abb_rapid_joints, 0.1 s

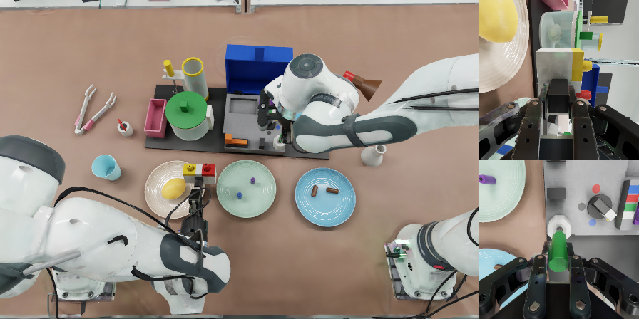R joints 25 9 25 -130 -7 139 -28, 336 -110 133, 0 0 -100, 100 -8 0, 22. L joints -84 18 -20 -148 77 96 104, 166 159 123, 96 0 -27, 27 0 96, 22. Camera -81 26 1034, 34 1 -94, 0 -100 -1
T_ROB_R: MoveAbsJ [24.9,8.8,25.4,-129.9,-7.2,138.8,-27.9], vmax, fine, tool0;
T_ROB_R: g_MoveTo 22.0;
T_ROB_L: MoveAbsJ [-83.9,17.9,-19.6,-147.5,76.9,95.9,103.9], vmax, fine, tool0;
T_ROB_L: g_MoveTo 22.1;

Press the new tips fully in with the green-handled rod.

T_ROB_R: MoveAbsJ [24.5,7.1,25.9,-128.9,-5.3,136.2,-29.3], vmax, fine, tool0;
T_ROB_R: g_MoveTo 0.3;
T_ROB_L: g_MoveTo 0.2;
